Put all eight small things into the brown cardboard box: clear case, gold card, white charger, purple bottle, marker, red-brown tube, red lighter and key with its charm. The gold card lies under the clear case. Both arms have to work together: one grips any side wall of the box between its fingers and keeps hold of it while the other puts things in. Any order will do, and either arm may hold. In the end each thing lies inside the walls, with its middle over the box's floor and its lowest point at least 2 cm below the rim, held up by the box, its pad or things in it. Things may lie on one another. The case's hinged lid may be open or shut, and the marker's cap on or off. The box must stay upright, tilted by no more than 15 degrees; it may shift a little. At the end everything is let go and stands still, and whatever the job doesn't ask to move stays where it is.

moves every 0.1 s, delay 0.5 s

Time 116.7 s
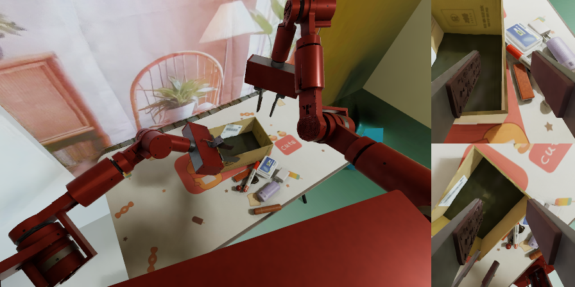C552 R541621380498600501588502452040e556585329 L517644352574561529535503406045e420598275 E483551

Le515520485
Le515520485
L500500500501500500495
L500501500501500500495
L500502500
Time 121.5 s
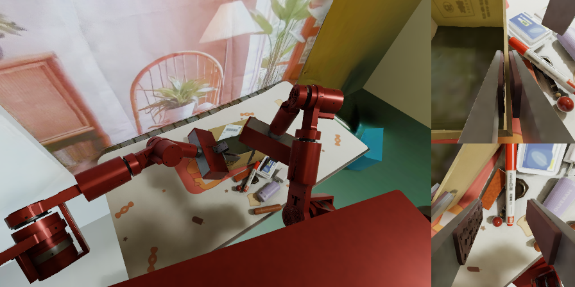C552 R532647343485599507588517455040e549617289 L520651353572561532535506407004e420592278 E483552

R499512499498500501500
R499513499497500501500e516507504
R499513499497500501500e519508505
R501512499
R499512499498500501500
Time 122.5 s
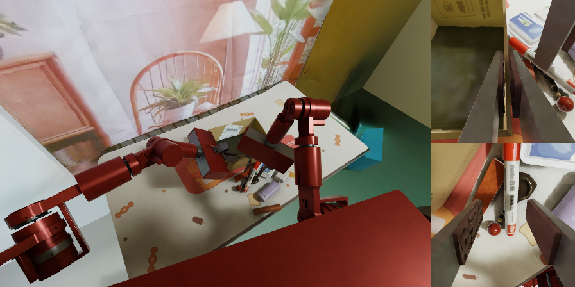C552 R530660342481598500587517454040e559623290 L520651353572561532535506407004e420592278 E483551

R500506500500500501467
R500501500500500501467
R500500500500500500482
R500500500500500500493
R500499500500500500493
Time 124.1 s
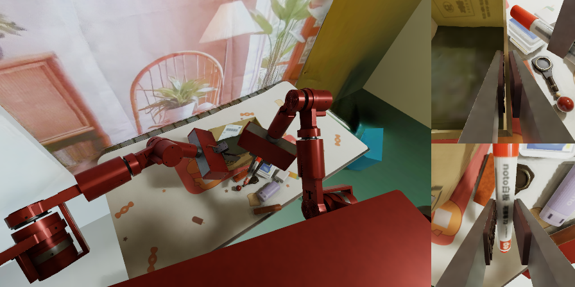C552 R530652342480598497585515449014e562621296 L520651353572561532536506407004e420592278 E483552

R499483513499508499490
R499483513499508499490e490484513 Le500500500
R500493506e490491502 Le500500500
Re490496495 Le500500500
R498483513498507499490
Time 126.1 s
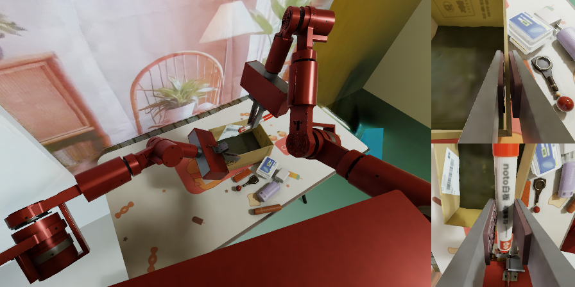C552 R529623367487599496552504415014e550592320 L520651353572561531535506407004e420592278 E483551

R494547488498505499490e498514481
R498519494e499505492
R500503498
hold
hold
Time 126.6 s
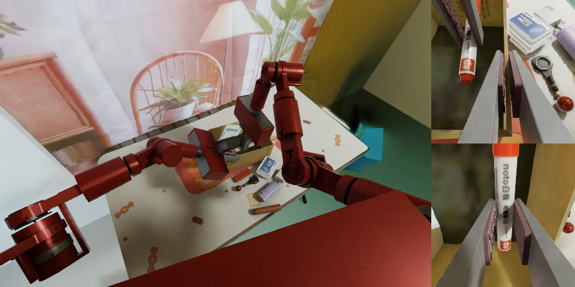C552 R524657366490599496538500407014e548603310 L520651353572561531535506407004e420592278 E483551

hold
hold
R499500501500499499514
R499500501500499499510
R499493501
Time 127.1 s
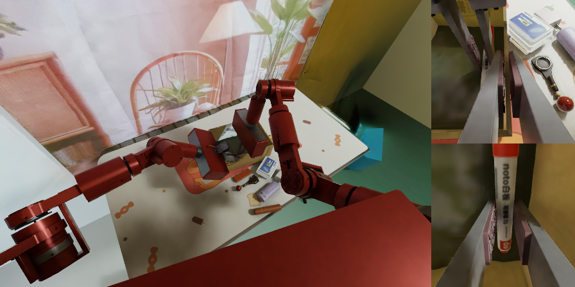C552 R523666364490599494535498406014e548606306 L520651353572561531535506407004e420592278 E483551

R500486500501499500500e507501506
R500471500501498499500e507498509
R501459501501497499500
R501452500502496499500
R502451498502494498500
R505456493503490497535e504491513
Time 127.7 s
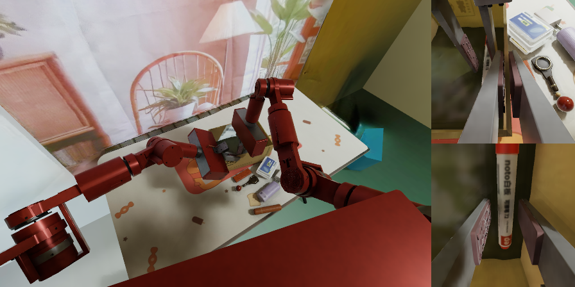C552 R522664364490599494536498407025e547605307 L520651353572561531535506407004e420592278 E483551

R508461489504487496535e508496511
R512471487504485495520
R512478487504485495500
R507489492502492497500
R502497498
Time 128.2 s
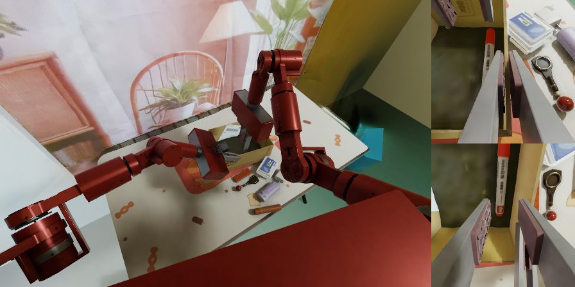C552 R523642362494600496544500410032e547600312 L520651353572561531535506407004e420592278 E483552

hold
hold
R501504497e500504496
R505516490500499502500e500515485
R510530481500498503500e501528470
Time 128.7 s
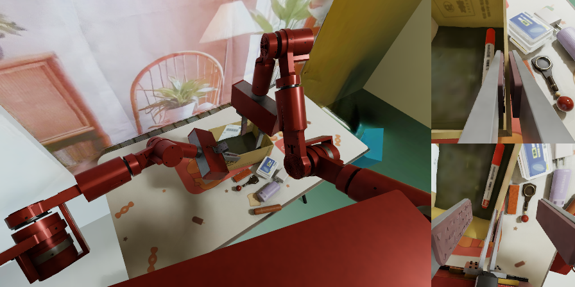C552 R527630357500600502562501421060e550601314 L520651353572561531535506407004e420592278 E483552

R518540471500498502500e501535457
R526543462e502537447
R532541456499501500500e504533443
R535535456499503499500e504526445
R532526462499503498500e503517454
R521515474e502509471
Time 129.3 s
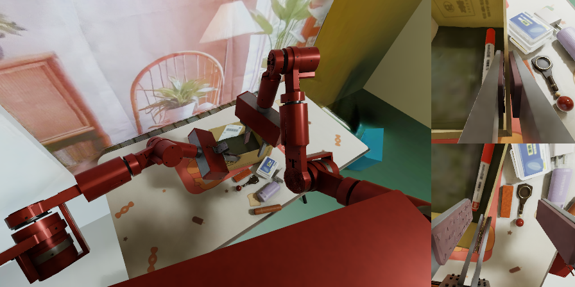C552 R531639352498600502563503423060e550608306 L520651353572561531535506407004e420592278 E483552

R508506489e501503489
R502501498
hold
hold
hold
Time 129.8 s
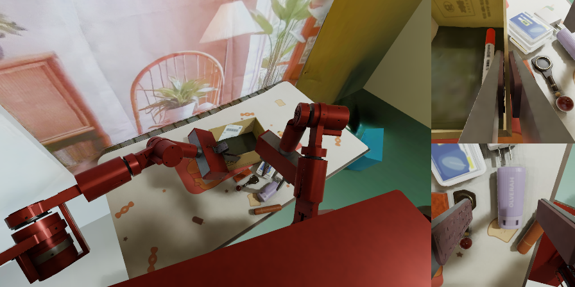C552 R547656332500600501562501421060e552622281 L520651353572561531535506407004e420592278 E483552

R499503500
R499506500
R500510500e514507502
R499513501499500499500e519509503
R501512501
R500512501
R500513500e515507499
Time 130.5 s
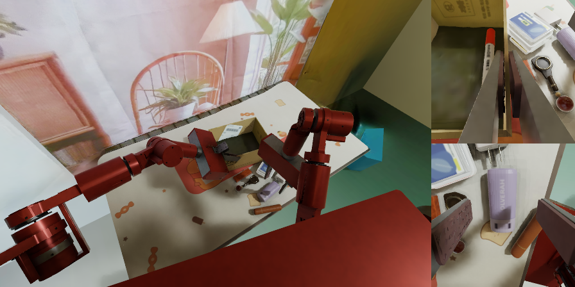C552 R548658331500600502561502421060e553623278 L520651353572561531535506407004e420592278 E483552

R500513500e519508501
R501513500
R500513500
R500513500
R501507500500500500466e511504501
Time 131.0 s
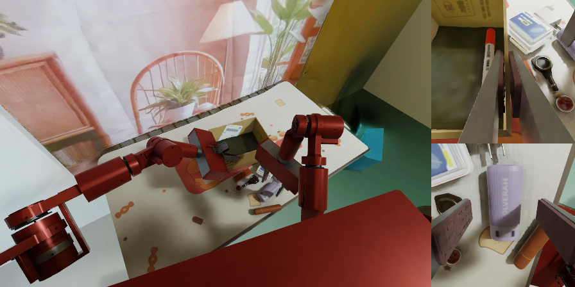C552 R547664331500600501561501421060e557625277 L520651353572561531535506407004e420592278 E483552

R500501500500500500466e510503504
R501500500500500500480
R500500500500501500490
R500500500500500500490
R500499500500500500490
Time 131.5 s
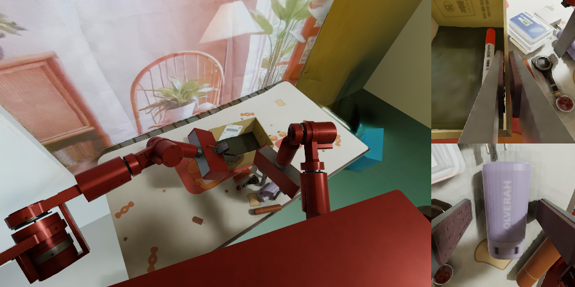C552 R547671331500600501562501421052e562628276 L520651353572561531535506407004e420592278 E483552

R500490500
R500481500
R500464501500501500490
R500450501501502500490e498490535
R499468502e498492522 Le500500500
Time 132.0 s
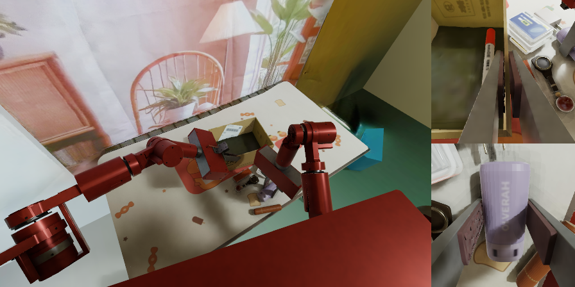C552 R547671331500600501561501421036e565629277 L520651353572561531535506407004e420592278 E483552

R500491502e493496503 Le500500500
Re490497495 Le500500500
Re490497495 Le500500500
Re490497495 Le500500500
Re490496495 Le500500500
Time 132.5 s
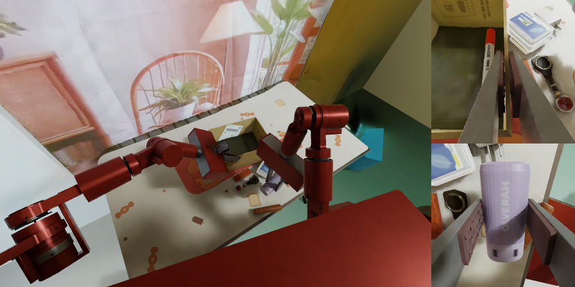C552 R547656331500600501560501420036e563626285 L520651353572561531535506407004e420592278 E483552

Re488496494 Le500500500
R495478506500502501490
R495478506e486488514 Le500500500
R498491503e487492501 Le500500500
Re487495493 Le500499500
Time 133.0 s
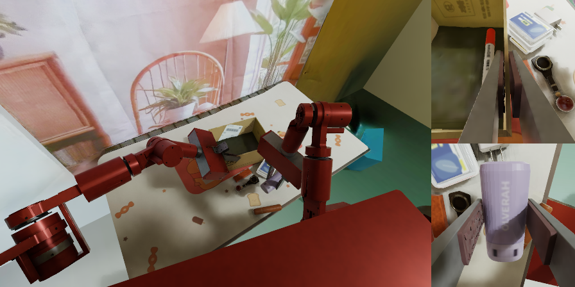C552 R548655331500600501560501420036e559624285 L520651353572561531535506407004e420592278 E483552

Re486494492 Le500500500
R494478506500502500490
R494478506e485485512 Le500499500
R486476518502504501490
R477470527502507502490
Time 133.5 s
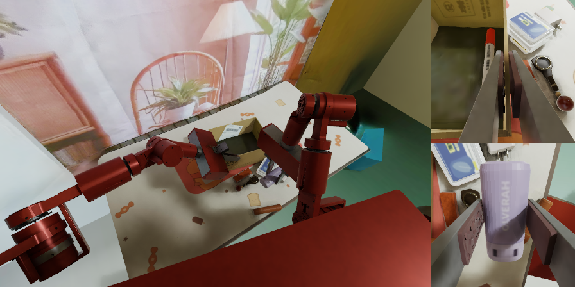C552 R546649333500600502558502419036e554621288 L520651353572561531535506407004e420592278 E483552

R471466535502508502490
R469469536502508502490
R469470536502508502490
R468469536502507502490e492466527
R468469536503507502490e496466529
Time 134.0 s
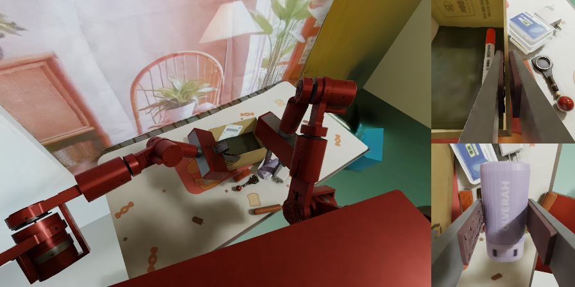C552 R542640339499600503553503415036e548614294 L520651353572561531535506407004e420592278 E483552

R470469536503507502490
R482482521502503501490
R494494505
hold
hold
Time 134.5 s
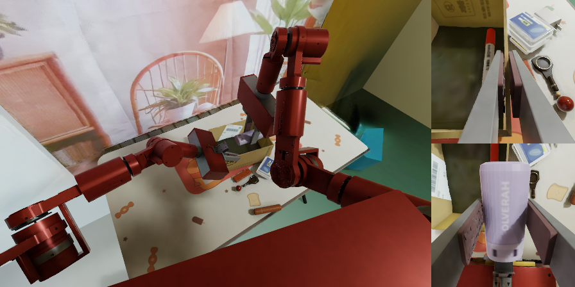C552 R525624358495600507538508408036e540596308 L520651353572561531535506407004e420592278 E483552

hold
hold
hold
hold
hold
hold
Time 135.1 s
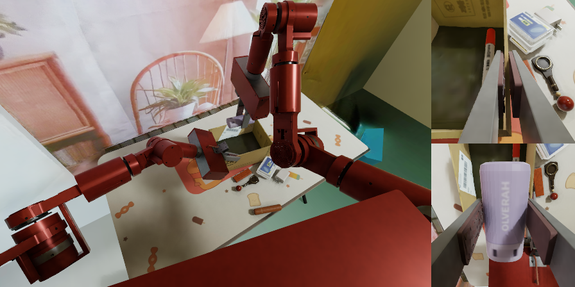C552 R520617365494599509532511406036e539588314 L520651353572561531535506407004e420592278 E483552

hold
R500505503e501500501
R500518510499500498490e503502501
R498535516498501496490e505505501
R496549519498501496490e507508501
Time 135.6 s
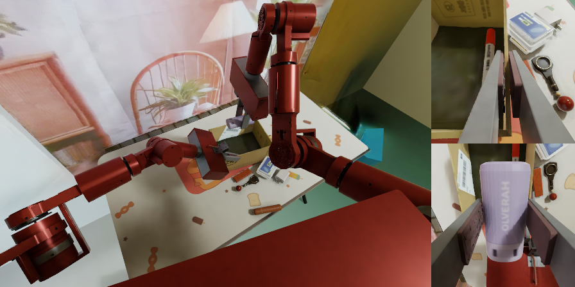C552 R519617365495599509533511406036e538588313 L520651353572561531535506407004e420592278 E483552

R494561518497500497490e509510501
R492568512497500498490e509510501
R490567505497500499490e509510500
R490561499496499500490e508508501
R492548495497499501490e507506501
R495529495e504505500
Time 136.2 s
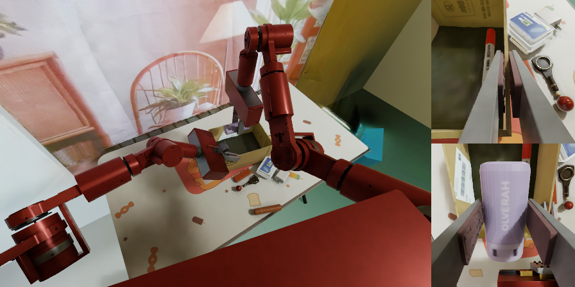C552 R517634372499600507533507406036e540590313 L520651353572561531535506407004e420592278 E483552

R498511498e502501500
hold
hold
hold
hold
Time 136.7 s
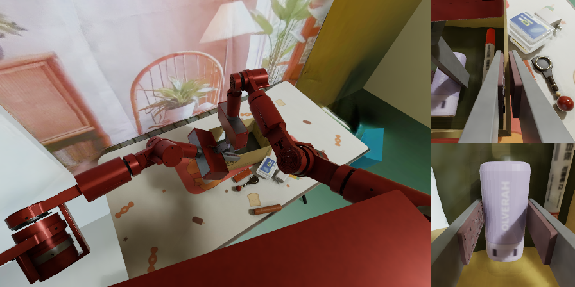C552 R513665373500600501534501406036e544595313 L520651353572561531535506407004e420592278 E483551

R500500500499501500514
R499499500499501499511
R500489501
R500480500500501500500
R505465497500506500500
R511452493500510500500e500499501
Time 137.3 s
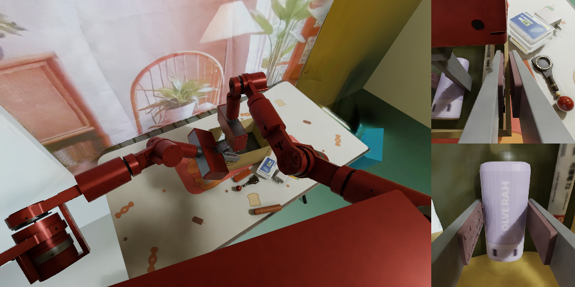C552 R512667372500600501534501406039e544596313 L520651353572561531535506407004e420592278 E483552

R518457489500515500500e505506501
R524467487500518500500
R527476485499519500540
R528480485499519499540
R528481485499519499532e513510503
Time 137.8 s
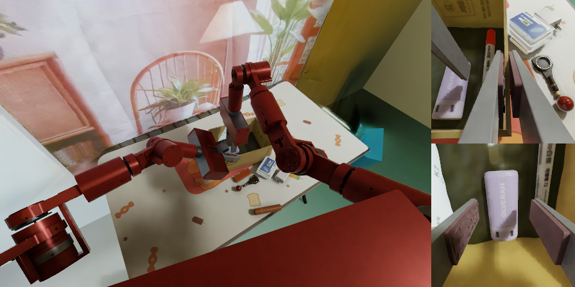C552 R514655372500600501528500404047e543594313 L520651353572561531535506407004e420592278 E483552

R527481486500519500512e516510505
R528481487500519500500
R528481486499519500500
R516489492499511499500
R505497499500504499500
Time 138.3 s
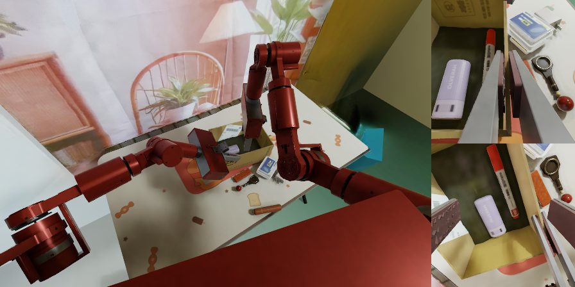C552 R527639365501600501496501400086e545598312 L520651353572561531535506407004e420592278 E483552

hold
hold
hold
hold
R505508498500505501500e500505494
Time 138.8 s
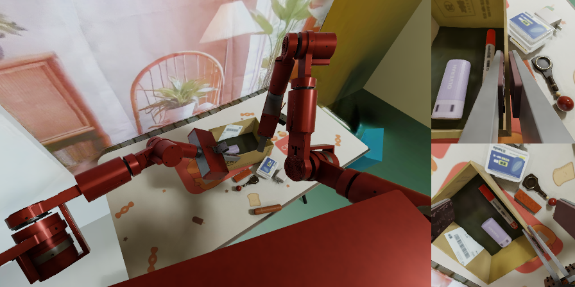C552 R539631359501600501469501405093e550602313 L520651353572561531535506407004e420592278 E483552

R519527491500515501500e499519477
R534542482500523500500e498528465
R532536480499520499500e499523469
R515517489499509500500e499510485
R502503498
hold
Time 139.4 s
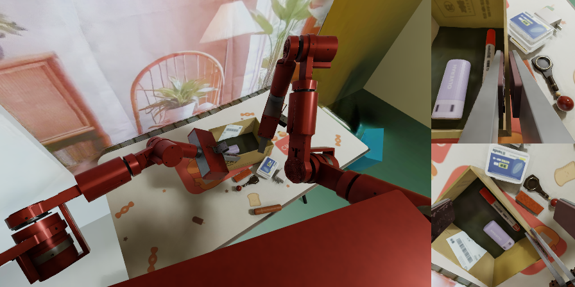C552 R542634358501600501462501407093e550603311 L520651353572561531535506407004e420592278 E483552

hold
hold
R500504500
R500507500
R500511500
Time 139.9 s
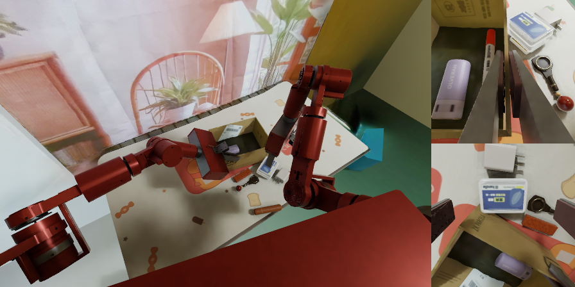C552 R551645353501600500444501417093e550611301 L520651353572561531535506407004e420592278 E483552

R499513500e514511499
R499513499e518512500
R502514500
R501514500
R500514499
R499508499e512506501
R499508500e515507502
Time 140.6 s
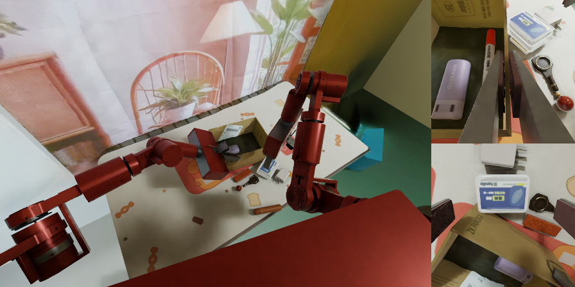C552 R550650353501600501444501417093e552614300 L520651353572561531535506407004e420592278 E483552

R501512501
R500514500500499499500
R500508499
R500508500e510505500
R500512500e512506500
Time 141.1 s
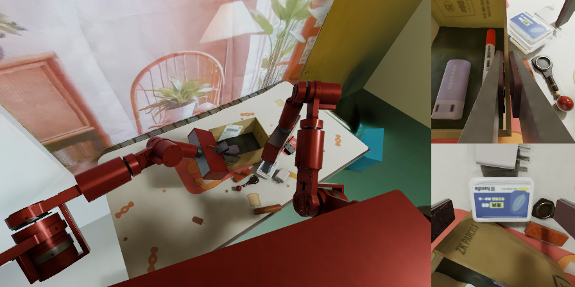C552 R550656353501600501444501417093e557617298 L520651353572561531535506407004e420592278 E483552

R501515500
R500508500
R500508500
R501512500
R501514499e510505498
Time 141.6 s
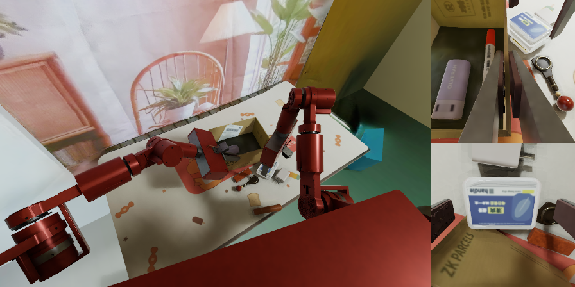C552 R550662353501600501444502417093e560620297 L520651353572561531535506407004e420592278 E483552

R500508499499500500474e509503501
R501502500499500500474
R500500500500500500487
R500500500500500500490
R500500500500500500490
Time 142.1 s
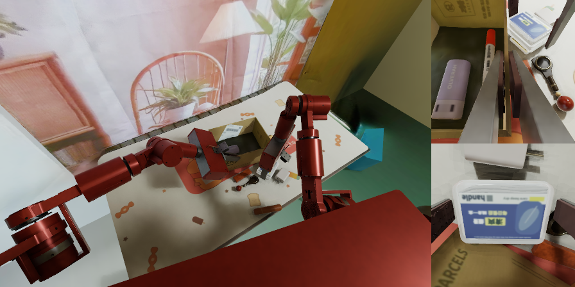C552 R550668353502600501444502417093e562622295 L520651353572561531535506407004e420592278 E483552

R500500500500500500490
R500491500
R500481500
R496464502501496501490
R493451504501494501490
R481451511502490501490
R471456517502485501490
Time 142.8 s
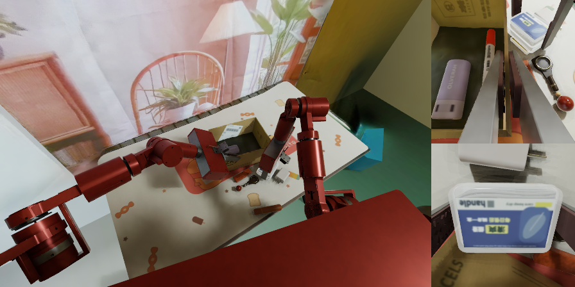C552 R550669352502600500444501417079e564622296 L520651353572561531535506407004e420592278 E483552

R464463521503482501490e487471529
R460467524504480501490 L500502498
R459470524503480501490 L501502497501502501493
R458470525504481502490 L502501496500502500495
R460471521503481501490
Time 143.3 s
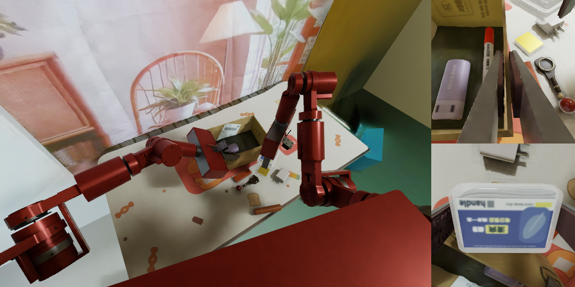C552 R546649354501600499453500412079e561615305 L519650354572561533537506407005e420592278 E483552

R460470521503481501490
R477482512502490500490
R493494504
hold
hold
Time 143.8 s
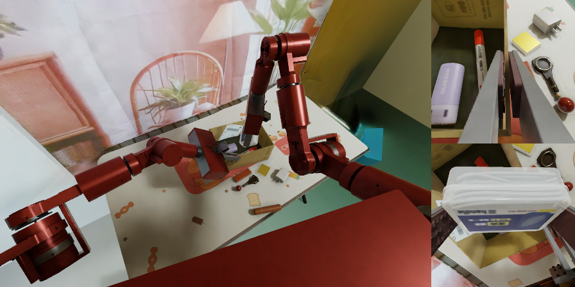C552 R525633367498600505486505401079e553599317 L520651353573561531535506407004e420592278 E483552

hold
hold
R499508502500497500490e501503499
R496531506499490498490e503507497
R493557507497482497490e504511495
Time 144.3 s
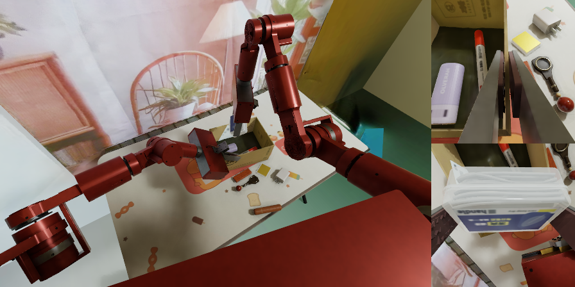C552 R516627371497600507499507400079e549591321 L520651353573561531535506406004e421592278 E483552

R492571503496479497490e505513494
R494568498496482497490e504512494
R497547496498488498490e503508496
R499519497499495499490e502504498
R500504499
R501501500
R500500500
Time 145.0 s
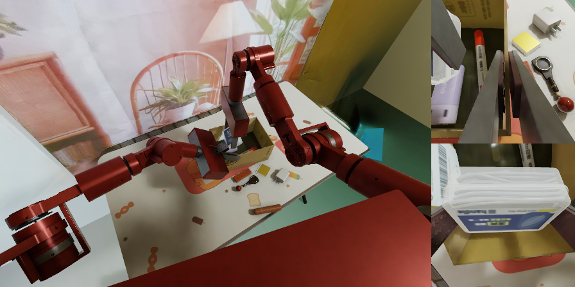C552 R513651373499600503525503403079e550595319 L520651353573561531535506406004e421592278 E483552

hold
hold
R500501500500500501514
R500501501500500501510
R500494500
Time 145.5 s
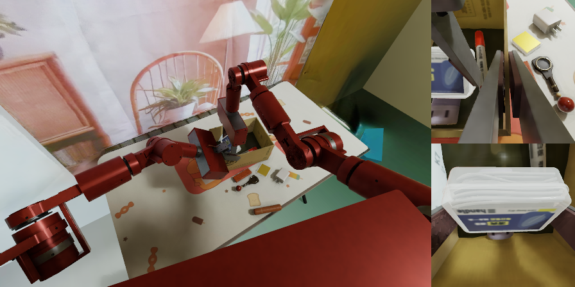C552 R512659372500600502532502405079e550596318 L520651353573561531535506407004e421592278 E483552

R500487500
R501473500
R501461500500501500500
R506456498500503500460
R513456496500504500460
R522461492500505501471
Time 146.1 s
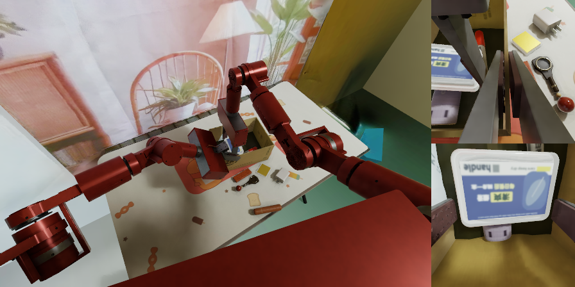C552 R512658372500600501532501405089e551596319 L520651353573561531535506407004e421592278 E483552

R529467489500506501490
R535473486500507500495
R537475485500507500500
R521486491500504500500
R506496498
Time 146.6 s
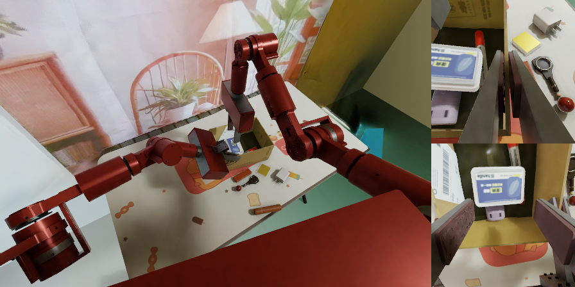C552 R516638370500600501529501404053e550592321 L520650353573561531535506407004e421592278 E483552

Re505500503
hold
hold
hold
hold
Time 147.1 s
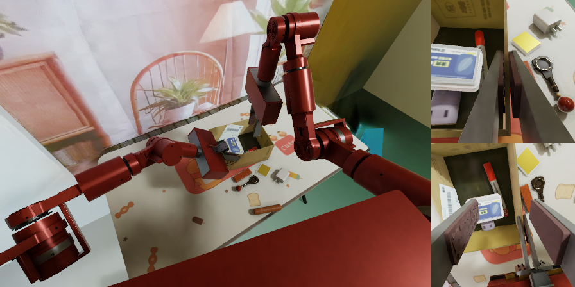C552 R531626365500600501518501402047e556595323 L520650353573561531535506407004e421592278 E483552

hold
R499504498e500503497
R498513491501498500500e496513488
R497524481502496500500e493525475
R496533471502495500500e491534462
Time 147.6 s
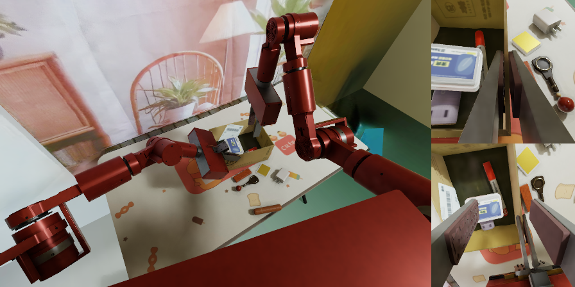C552 R530626365500600501519501402047e556595323 L520650353573561531535506407004e421592278 E483552

R498538462502496500500e489538451
R502539453501497501500e489539440
R508537446e490535433
R514532441499501501500e492528429
R519526440499503500500e493520430
